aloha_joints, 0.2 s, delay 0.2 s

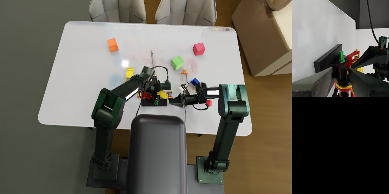R joints 2 134 66 -27 -72 -2, 334 -82 68, -5 95 -30, 6 30 95, 29. L joints -24 125 81 -27 31 59, 376 -20 86, 2 -60 -80, 100 3 0, 45. Camera 46 49 949, 34 2 -94, 3 -100 -1
[-0.413, 2.187, 1.409, -0.471, 0.536, 1.022, 0.46, 0.032, 2.339, 1.157, -0.472, -1.249, -0.039, 0.30]

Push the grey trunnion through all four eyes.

[-0.413, 2.187, 1.409, -0.471, 0.536, 1.022, 0.00, 0.034, 2.336, 1.155, -0.460, -1.263, -0.037, 0.30]
